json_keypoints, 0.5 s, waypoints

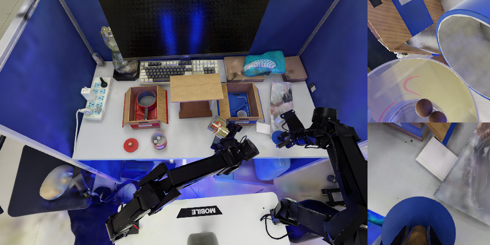R 283 -360 127, 38 16 -91, 38 -92 0, 17. L 345 -131 107, 88 -2 -47, -41 49 -77, 78. Camera 36 48 833, 44 -2 -90, -7 -100 -2
{"right": {"points": [238.2, -379.1, 236.8, 276.4, -343.3, 127.2, 290.5, -377.6, 127.2]}, "left": {"points": [239.5, -128.7, 164.3, 325.3, -106.8, 69.7, 365.0, -154.6, 145.1]}}

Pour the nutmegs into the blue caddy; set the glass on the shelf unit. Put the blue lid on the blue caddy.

{"right": {"points": [239.2, -379.1, 237.0, 280.2, -351.7, 127.0, 288.2, -371.2, 127.2]}, "left": {"points": [224.0, -147.8, 148.1, 325.8, -105.9, 84.4, 350.3, -161.7, 142.7]}}
